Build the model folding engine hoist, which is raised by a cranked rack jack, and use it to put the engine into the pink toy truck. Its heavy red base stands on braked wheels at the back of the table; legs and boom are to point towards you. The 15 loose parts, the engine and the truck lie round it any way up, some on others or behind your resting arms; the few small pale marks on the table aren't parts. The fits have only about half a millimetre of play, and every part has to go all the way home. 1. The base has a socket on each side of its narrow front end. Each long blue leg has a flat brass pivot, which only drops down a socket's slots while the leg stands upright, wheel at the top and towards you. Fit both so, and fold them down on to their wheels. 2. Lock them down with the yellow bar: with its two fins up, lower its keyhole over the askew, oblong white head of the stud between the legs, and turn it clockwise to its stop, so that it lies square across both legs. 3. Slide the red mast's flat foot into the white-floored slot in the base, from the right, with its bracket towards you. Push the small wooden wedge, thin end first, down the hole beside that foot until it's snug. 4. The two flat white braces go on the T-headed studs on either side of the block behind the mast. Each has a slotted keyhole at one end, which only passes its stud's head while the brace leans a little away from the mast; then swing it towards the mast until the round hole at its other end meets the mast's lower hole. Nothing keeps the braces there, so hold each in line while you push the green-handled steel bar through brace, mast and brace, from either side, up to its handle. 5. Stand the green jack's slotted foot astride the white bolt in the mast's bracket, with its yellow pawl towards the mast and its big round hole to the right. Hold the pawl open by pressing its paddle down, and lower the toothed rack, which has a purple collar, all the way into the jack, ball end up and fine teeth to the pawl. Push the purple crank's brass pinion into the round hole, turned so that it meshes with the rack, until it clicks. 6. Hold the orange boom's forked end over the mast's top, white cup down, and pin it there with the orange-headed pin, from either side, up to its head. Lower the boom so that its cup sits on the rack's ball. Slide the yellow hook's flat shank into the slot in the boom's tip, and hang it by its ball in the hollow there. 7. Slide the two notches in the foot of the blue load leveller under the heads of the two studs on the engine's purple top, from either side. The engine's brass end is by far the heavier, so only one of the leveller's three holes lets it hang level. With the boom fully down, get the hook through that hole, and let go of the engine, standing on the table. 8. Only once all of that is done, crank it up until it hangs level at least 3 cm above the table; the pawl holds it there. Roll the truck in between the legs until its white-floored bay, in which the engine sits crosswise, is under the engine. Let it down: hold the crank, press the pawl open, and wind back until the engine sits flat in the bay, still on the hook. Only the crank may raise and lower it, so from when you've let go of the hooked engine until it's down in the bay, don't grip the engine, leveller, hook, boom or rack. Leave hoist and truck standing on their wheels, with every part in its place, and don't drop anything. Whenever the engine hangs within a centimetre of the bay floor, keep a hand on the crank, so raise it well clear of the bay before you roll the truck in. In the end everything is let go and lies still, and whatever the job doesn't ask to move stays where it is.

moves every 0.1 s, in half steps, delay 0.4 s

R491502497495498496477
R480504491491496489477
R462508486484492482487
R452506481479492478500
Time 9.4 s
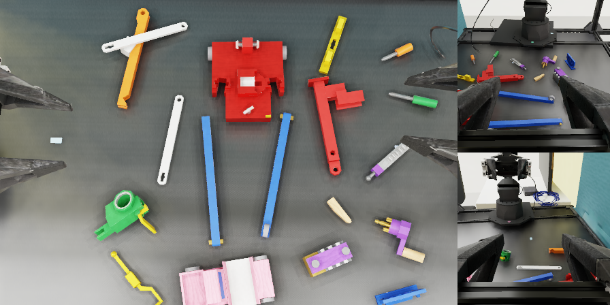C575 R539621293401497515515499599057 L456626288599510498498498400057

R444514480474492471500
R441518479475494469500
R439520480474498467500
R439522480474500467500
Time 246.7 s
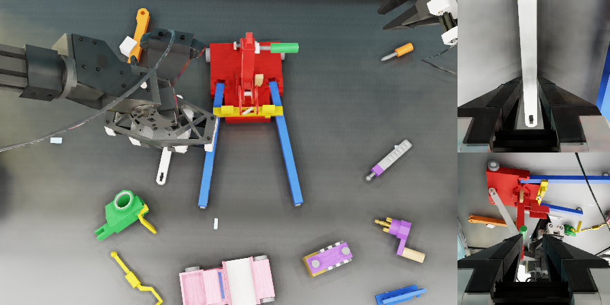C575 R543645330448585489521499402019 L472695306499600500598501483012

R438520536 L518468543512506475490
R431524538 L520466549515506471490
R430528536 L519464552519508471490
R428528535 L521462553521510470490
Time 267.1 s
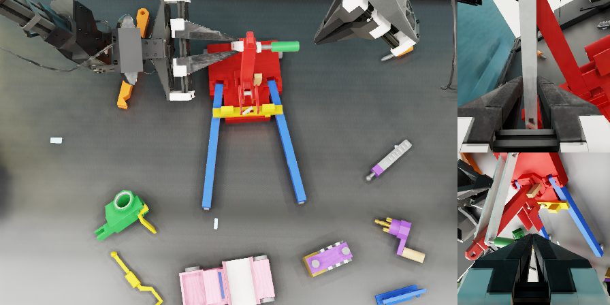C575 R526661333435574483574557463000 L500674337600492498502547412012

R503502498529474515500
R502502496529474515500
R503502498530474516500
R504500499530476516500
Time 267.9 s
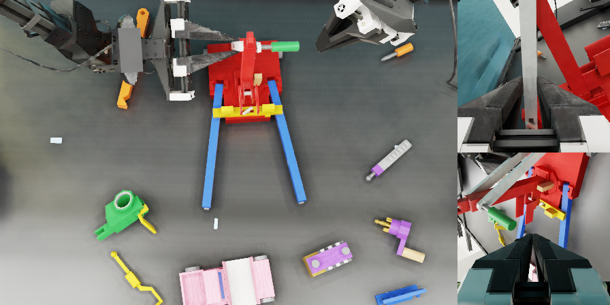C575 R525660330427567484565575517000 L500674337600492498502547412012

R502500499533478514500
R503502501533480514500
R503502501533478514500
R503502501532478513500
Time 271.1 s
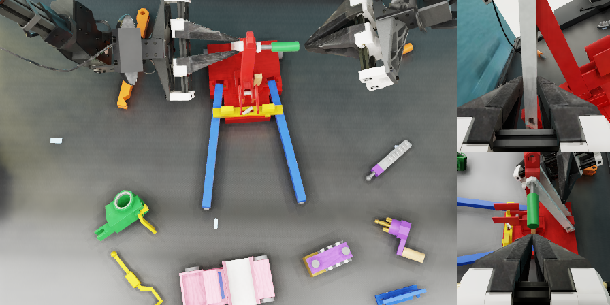C575 R521659329413549495495500600000 L500674337600492498502547412012

hold
L500500500502502499490
L498500501503502498490
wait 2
L499502503
L499502506
L498502504
L498500504
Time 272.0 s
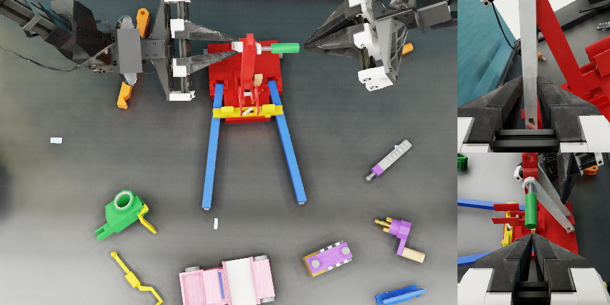C575 R521659329413549495494500600000 L500674337600491498502548412012

hold
L498502504
hold
hold
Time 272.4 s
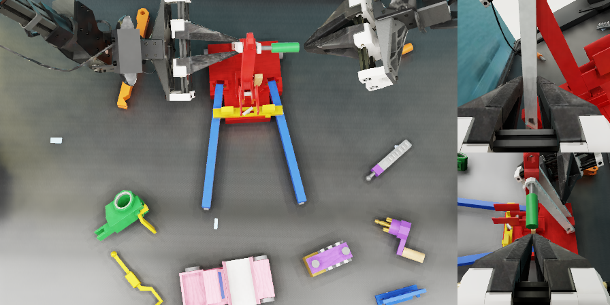C575 R521659329413549495494500600000 L500674337600491497502548412012

R493500500
R488500500
R488500500
R491500501
R492496503
R493496500
R492494498
R491494497499498498500
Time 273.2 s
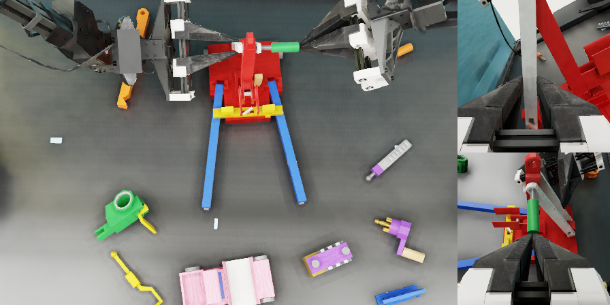C575 R519659329413549495494499600000 L499674337600491497502548412012

R496498498
hold
hold
hold
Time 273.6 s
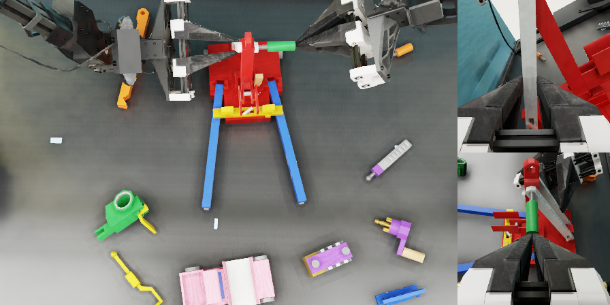C575 R518658329413549495494500600000 L499674337600491497502548412012

R499504498
R498508497 L501498502
R494504499
R492498498
R491496497
R489494498
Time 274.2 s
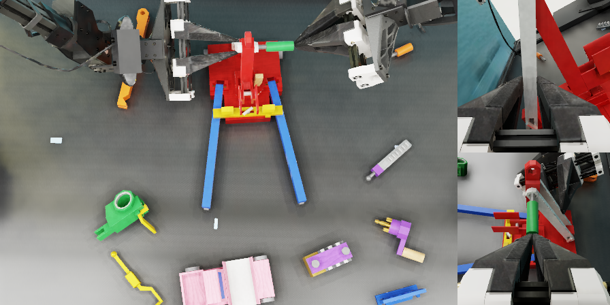C575 R518658329413550495494500600000 L499674337600491497502548412012

R488496496
R487494494
R486494493
R484496494
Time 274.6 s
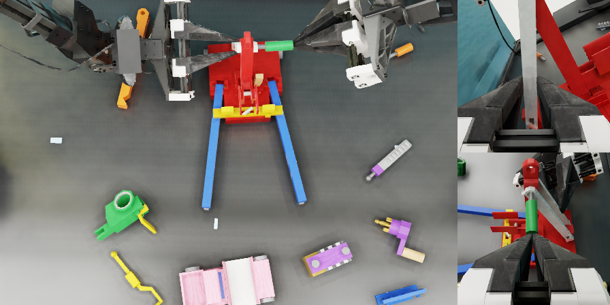C575 R517658330413550495494500600000 L499674337600491497502548412012

R484494494
R484496494
R483494492
R485496491
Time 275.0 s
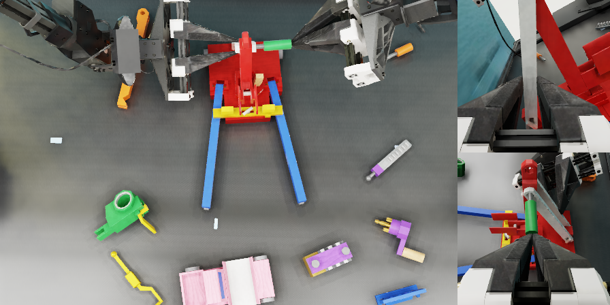C575 R517658330414550495495500600000 L499674337600491497501548413012

R485498491 L504500502
R485494491
R485496491
R485494491
R486496490 L504498499
R486496490 L504500499
R486498490
R486496490
R486496490
R486496490
R485494488
R486496490
R485494491
R490496492 L504500502
R498498494
R501498494
R505500497
R504502495
hold
R502502496
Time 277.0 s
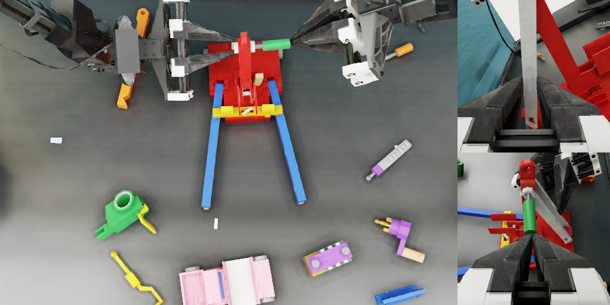C575 R516658330414550495495500600000 L499674337600491496501549413012

hold
hold
R503502498
R504502499
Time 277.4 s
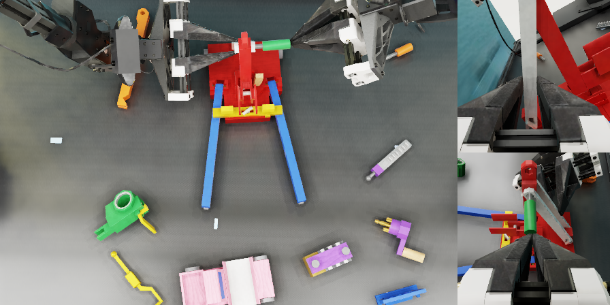C575 R516658330413550495494500600000 L499674337600491497502548413012

R503502501
hold
hold
hold
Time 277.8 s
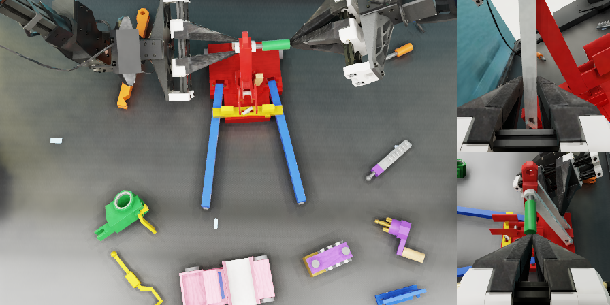C575 R516658330413549495494500600000 L499674337600491497502548412012

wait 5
R498500497500502500500
R496500493
R493498493
R490496492
R488492493
R487494492
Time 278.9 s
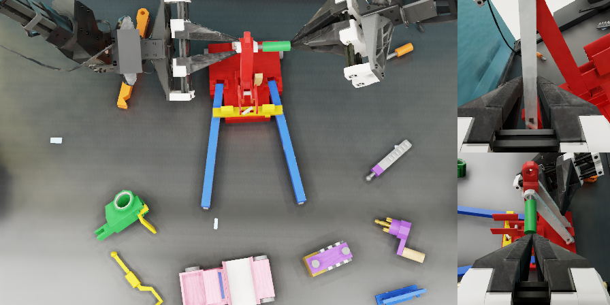C575 R517658330413550495494500600000 L499674337600491497502548412012

R486494493
R486492493
R484492494
R482492490
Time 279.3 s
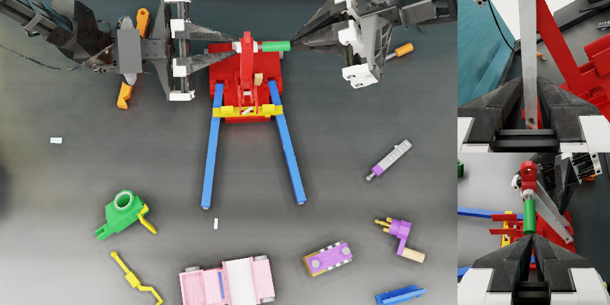C575 R516658330413550496496500600000 L499674337600491497502548412012

R482490495
R485492495
R486492497
R488494496
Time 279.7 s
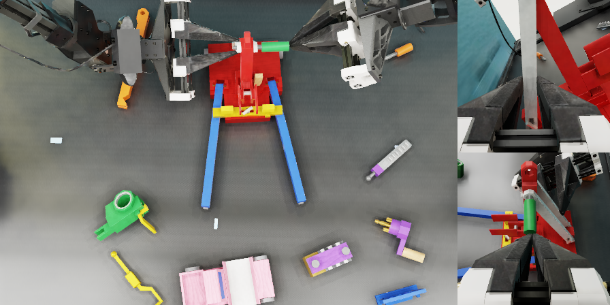C575 R516658330414550496496501600000 L499674337600491497502548412012

R488494496
R490494499
R494498499
R496498498
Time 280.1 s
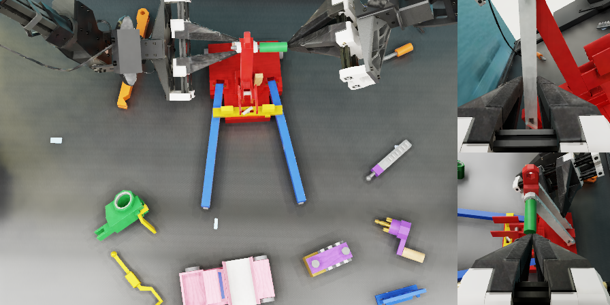C575 R515658329413550496495500600000 L499674337600491497502548412012

R496498498
hold
hold
R498500497
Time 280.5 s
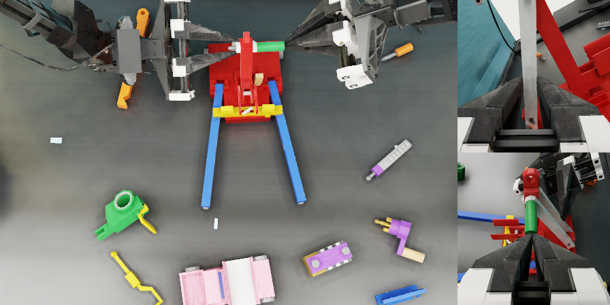C575 R514657329413550496495500600000 L499674337600491497502548413012

R498502497
R498498497
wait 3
L502502499500498500514
L502502499500496500508
L502504499500496500506
L499510498
L497510502
L496512501
L497512502
L497514502
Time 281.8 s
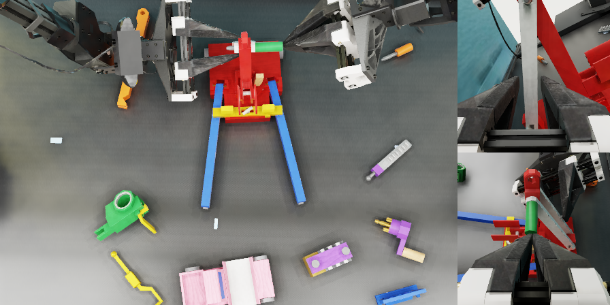C575 R514657329413550495495500600000 L500673336599489498503549413020

L497512502
L497510502
L497508502
L496506501
L497506499
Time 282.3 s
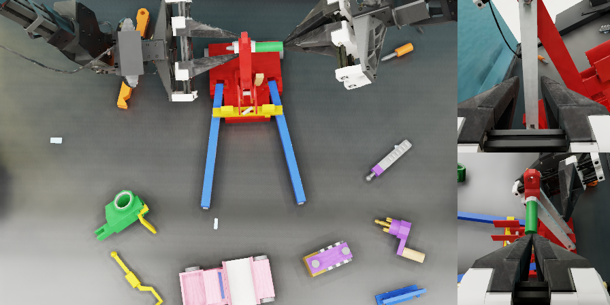C575 R514657329413550495495500600000 L500673336599489498503549413020

L497506499
L498504501
L497504499
L498504501
L498504501
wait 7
R519496500 L481502500
R538490499500502500500 L462504504
R556488480496506491500 L461504509497494507500
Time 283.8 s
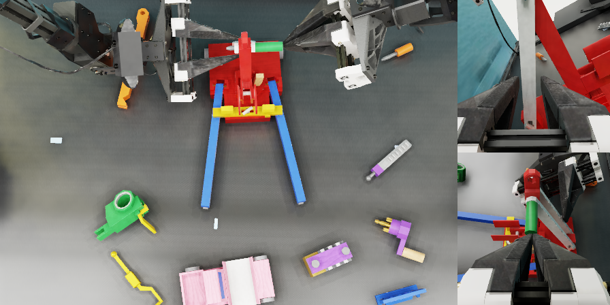C575 R514657329413550495495500600000 L500674336600490498503549413020

R567490468495510482500 L469504511495488515500
R552500478499508484500 L484496505499490513500
R551506472501512483500 L499490506498486516500
R558510460500518478500 L505492511495480522500
R549510468502516482500 L508490505495486518500
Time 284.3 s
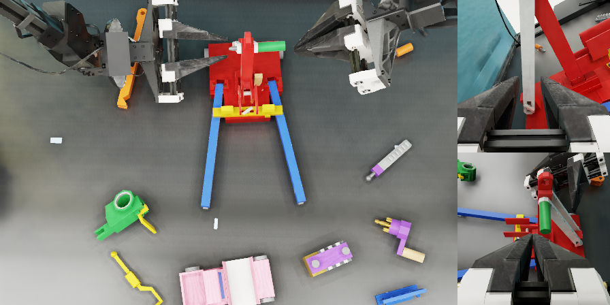C575 R518654325414551494495502600000 L494676337600494500503547412020

R549506473507518486500 L503494498490484518500
R557506474507524488500 L500496500486480523500
R561496477509528496500 L494496499483476528500
R560492478514528503500 L492496495481476526500
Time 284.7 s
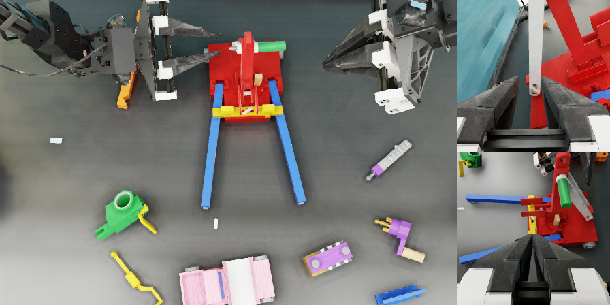C575 R526652318419558499502504600000 L493678340599507510506546412020

R552488485512526511500 L486496490479476526500
R544482488514524517500 L481498486476476525500
R536486493510518520500 L476498478473476525500
R527486494509514518500 L474498471473478525500
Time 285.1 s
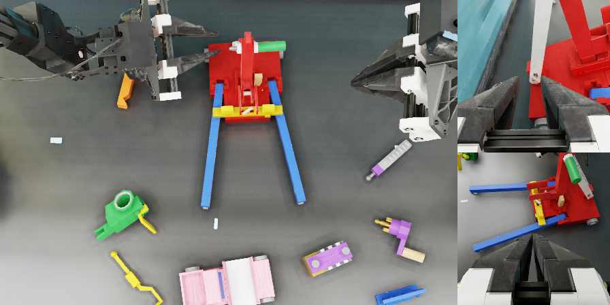C575 R535649311421560512516502599000 L492679341595524522511540409020

R517498503507510510500 L471498464472480523500
R508508509506506501500 L468500459469480522500
R504514514505504497500 L463502450467482522500
R504516514502504496500 L463500443465484520500
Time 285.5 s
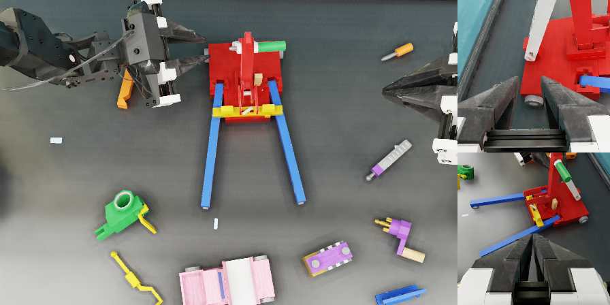C575 R542644307416548524528501596000 L487681339585544531519530406020

R502514513502504496500 L460502438465484520500
R503516515501506494500 L461502433464486519500
R502512513 L459502426463488520500
R503510508 L459500422463490520500
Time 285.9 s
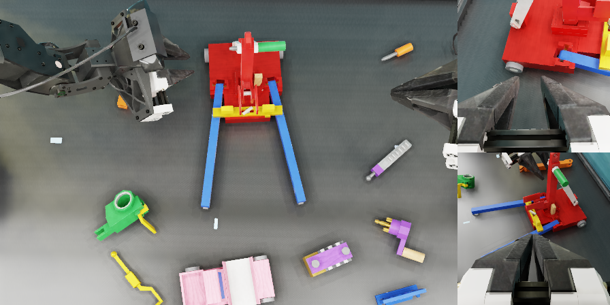C575 R543642306414544526529501596000 L480683333573562531527515405020

R502504506 L473496444475496514500
R502504503 L474496443477498513500
L467498435473496513500
L473496441476498511500
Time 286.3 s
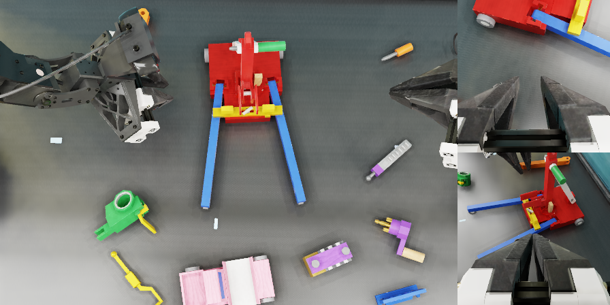C575 R543643307415545527530500595000 L473684322561576522535499406020

L474494438474498512500
L468494433471498514500
L473494437474500512500
L471492433474502512500
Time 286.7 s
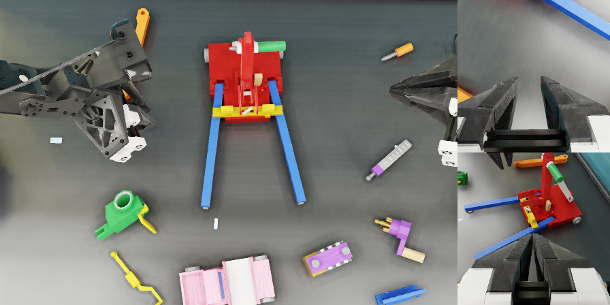C575 R543644307416546528531500595000 L467684312553584511539487409020

L466490426473502513500
L468490433474502512500
L471490438476504511500
L475492447478502510500
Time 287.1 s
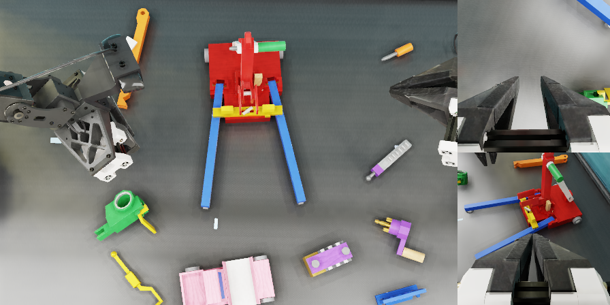C575 R543644307416546528531500595000 L461683302546589499542477412020

L478492452482502509500
L483492459486504507500
L487494465489504505500
L492498477492502503500
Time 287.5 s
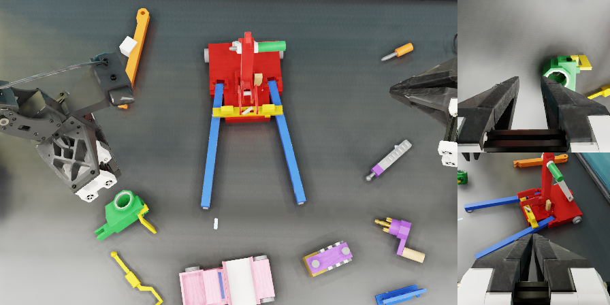C575 R543644307416546528531499595000 L455682292540590485544467417020

L496502479495502503500
L496504479493502504500
L497506478493504504500
L497508478493504504500
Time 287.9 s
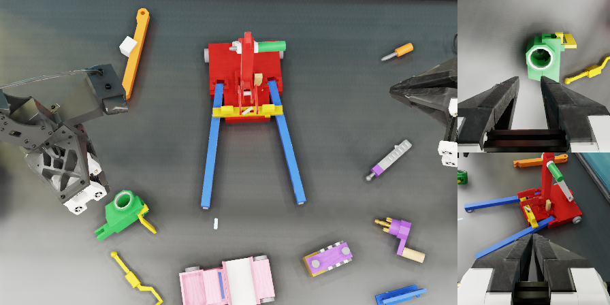C575 R543644307416546528531499595000 L452681286537590478545462419020

L496510479493504504500
L496510479495504503500
L496510486498504504500
L498508489
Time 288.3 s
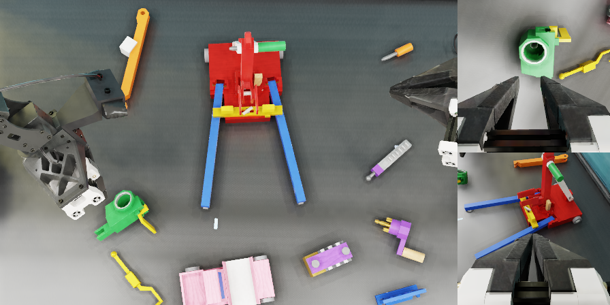C575 R543644307416546528531499595000 L452681284536590475546460421020

L500506493
L500504493
L500504493
L500504493
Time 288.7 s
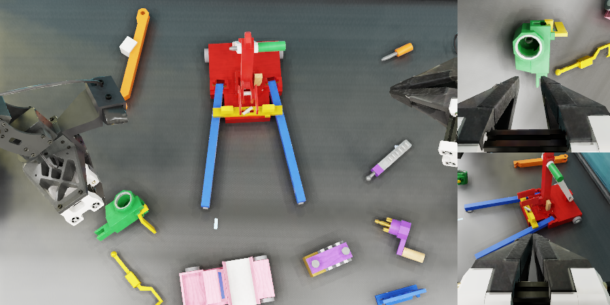C575 R543644307416546528531499595000 L451682282535590473545458421020

L499502496
hold
hold
hold
hold
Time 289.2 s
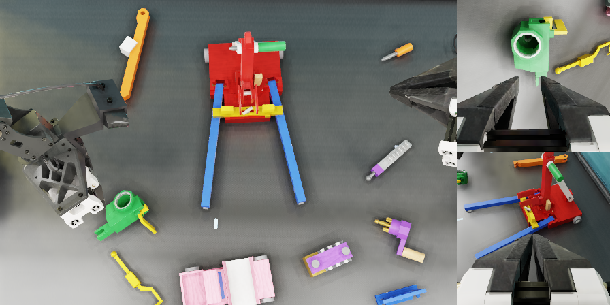C575 R543644307416546528531499595000 L451682281534590472545459421020

hold
L503498498499500498536
L503496498499498498536
L508510495501498497524
L513524491501498497506
L512532490
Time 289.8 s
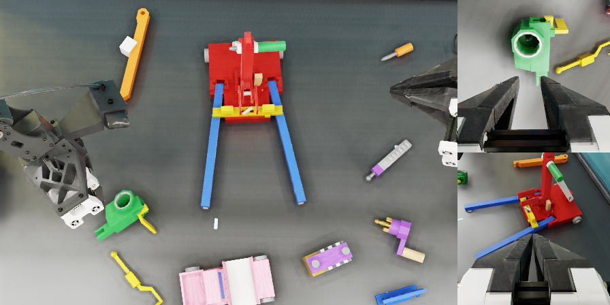C575 R543644307416546528531499595000 L451682281533590472545459421026

L509532492
L504520495
L502518496
L502518496
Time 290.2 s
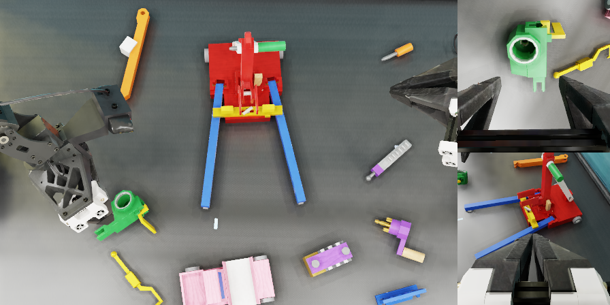C575 R543644307416546528531499595000 L453684280534590472544458421055

L502512496
L501512497
L503514498
L503510498
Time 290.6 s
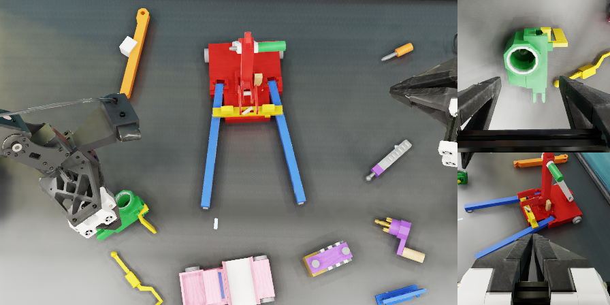C575 R543644307416546528531499595000 L454688279535590472544458421055

L503508498
L503508498
L503508498
L504504499
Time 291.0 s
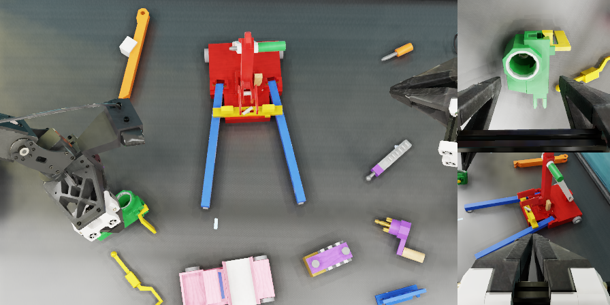C575 R543644307416546528531499595000 L455690278534590472545458421055

hold
hold
hold
hold
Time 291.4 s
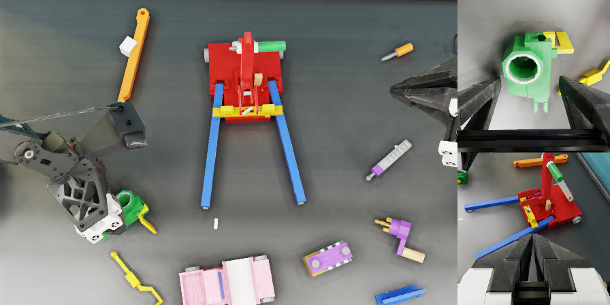C575 R543644307416546528531499595000 L455692278534590472545458421055

L502498499500498500460
L500500500500498500460
L503498501500498500460
L503498501500498500463
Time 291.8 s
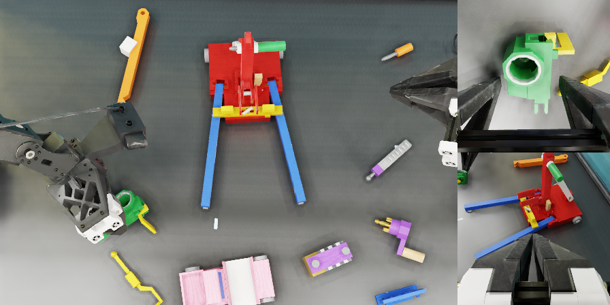C575 R543644307416546528531499595000 L455692278534590472545458421055

L500500500500500500463
L500498500500500500463
hold
hold
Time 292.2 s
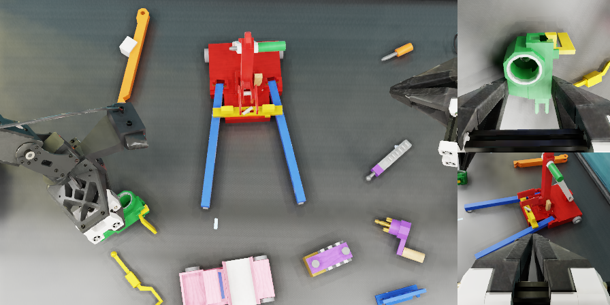C575 R543644307416546528531499595000 L455692278534590472545458421038

hold
hold
hold
R486492490500494500540 L503482501
